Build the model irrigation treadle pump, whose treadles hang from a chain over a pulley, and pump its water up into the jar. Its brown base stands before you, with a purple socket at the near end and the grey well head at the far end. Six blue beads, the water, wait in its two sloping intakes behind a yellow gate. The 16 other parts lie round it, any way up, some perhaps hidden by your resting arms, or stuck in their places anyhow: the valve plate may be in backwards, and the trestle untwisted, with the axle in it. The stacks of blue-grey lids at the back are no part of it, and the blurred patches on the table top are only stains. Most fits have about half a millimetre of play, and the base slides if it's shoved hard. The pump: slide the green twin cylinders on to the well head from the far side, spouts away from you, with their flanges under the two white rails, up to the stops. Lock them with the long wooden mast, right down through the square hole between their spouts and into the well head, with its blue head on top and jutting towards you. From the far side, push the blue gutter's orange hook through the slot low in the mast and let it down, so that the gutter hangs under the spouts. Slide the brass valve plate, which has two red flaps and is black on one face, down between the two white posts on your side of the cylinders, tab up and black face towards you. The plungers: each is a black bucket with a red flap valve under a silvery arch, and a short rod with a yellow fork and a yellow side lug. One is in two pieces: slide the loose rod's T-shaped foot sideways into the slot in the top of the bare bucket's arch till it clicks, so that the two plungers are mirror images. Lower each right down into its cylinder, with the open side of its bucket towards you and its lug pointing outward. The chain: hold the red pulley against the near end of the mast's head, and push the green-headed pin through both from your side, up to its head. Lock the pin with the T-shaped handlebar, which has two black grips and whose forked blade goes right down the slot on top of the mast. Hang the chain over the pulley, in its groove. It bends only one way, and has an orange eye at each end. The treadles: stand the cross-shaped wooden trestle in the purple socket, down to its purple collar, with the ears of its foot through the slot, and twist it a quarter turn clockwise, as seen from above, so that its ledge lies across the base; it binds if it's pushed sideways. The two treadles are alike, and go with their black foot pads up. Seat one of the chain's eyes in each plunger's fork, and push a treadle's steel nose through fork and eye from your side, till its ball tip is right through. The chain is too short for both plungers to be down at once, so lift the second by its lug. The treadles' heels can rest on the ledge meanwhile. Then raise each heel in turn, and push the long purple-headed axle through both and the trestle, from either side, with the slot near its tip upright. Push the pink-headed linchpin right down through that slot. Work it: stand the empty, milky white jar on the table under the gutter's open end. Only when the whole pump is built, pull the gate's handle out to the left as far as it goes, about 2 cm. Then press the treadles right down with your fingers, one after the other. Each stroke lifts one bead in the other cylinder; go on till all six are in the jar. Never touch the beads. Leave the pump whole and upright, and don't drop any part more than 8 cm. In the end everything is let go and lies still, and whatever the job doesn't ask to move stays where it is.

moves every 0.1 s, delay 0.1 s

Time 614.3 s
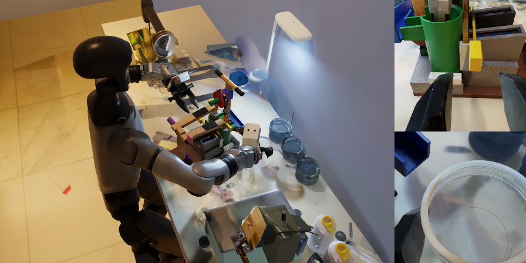C548 R550740448540562568592476468071e501692387 L496730482554531422418500443032e426714508

R501503503
R502501502
R502500501
R502499501
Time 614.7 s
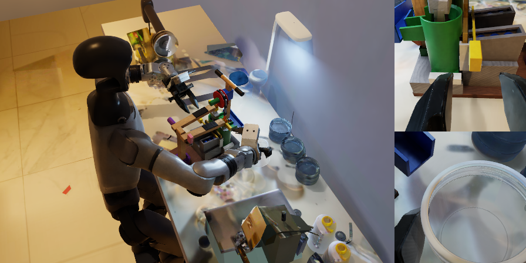C548 R549741449540562568592476468071e502693388 L496730481554531422418500443032e426714508

R502499501
R502499501
R503499501
R502499501
R502499501
R502499500
R503498500
R502498500
R502498500
R503498500
R503498500
R502499500
R502498501
R502498501
R503499500
R503498500
R502498500
R502498501
R502498501
R502499500
R502498500
R503498500
R501500503
R500501505
R499501505
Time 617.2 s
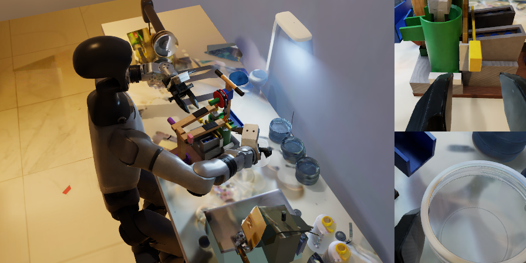C548 R549742449540561568592476468071e502693388 L496730481554531422418500443032e426714508

R498501506
R497501506
R498501506
R498500506
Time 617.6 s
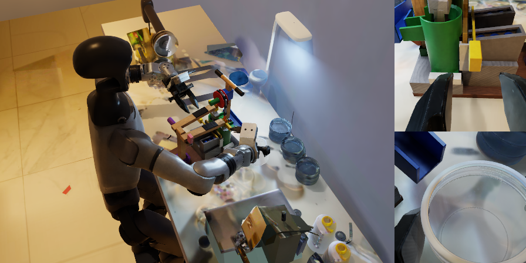C548 R548742451540561568591475468071e502694389 L496730481554531422418500443032e426714508

R497499507
R497499506
R497499507501500501490
R498499506502500501490
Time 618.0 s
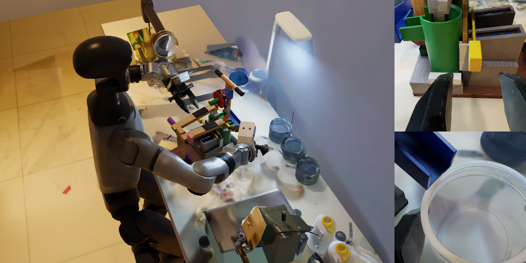C548 R547743452541561568591475468071e502694389 L496730481554531422418500443032e426714508

R499499505503500502490
R499499504503500502490
R500499504504500503490
R500499503504501503490
